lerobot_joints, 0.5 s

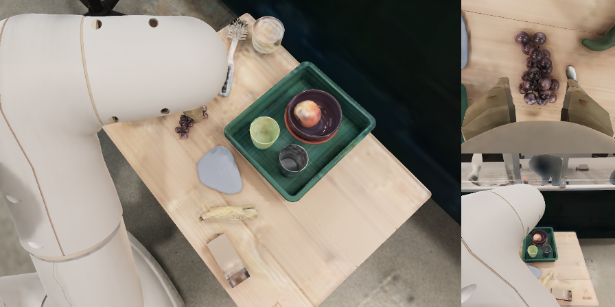R joints 51 39 10 105 -12 36 64, 515 215 66, 0 0 -100, -13 99 0, 70. Camera 332 -173 934, 20 24 -95, 75 -66 -1
{"j1.pos": 50.8, "j2.pos": 39.2, "j3.pos": 10.3, "j4.pos": 104.7, "j5.pos": -12.2, "j6.pos": 35.9, "j7.pos": 63.7, "grip.pos": 50}

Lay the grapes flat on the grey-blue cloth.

{"j1.pos": 54.5, "j2.pos": 44.9, "j3.pos": 5.6, "j4.pos": 106.6, "j5.pos": -10.5, "j6.pos": 27.8, "j7.pos": 62.8, "grip.pos": 21}
